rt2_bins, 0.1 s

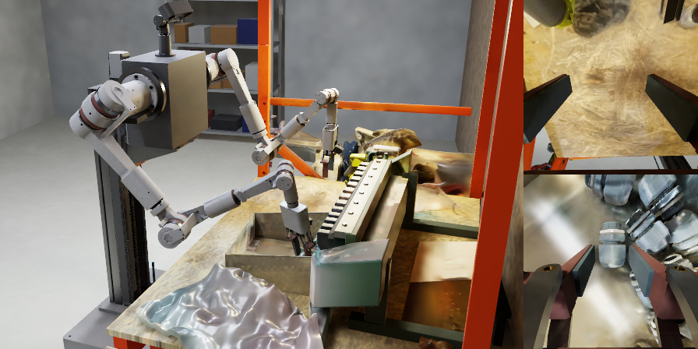R 524 -144 25, 12 23 -96, 87 -50 -1, 39. L 461 411 94, -1 -1 -100, -1 -100 1, 78. Camera 945 -1676 869, -32 88 -34, 94 34 0

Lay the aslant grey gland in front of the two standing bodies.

0 129 128 129 128 128 128 142 128 128 128 128 128 128 12
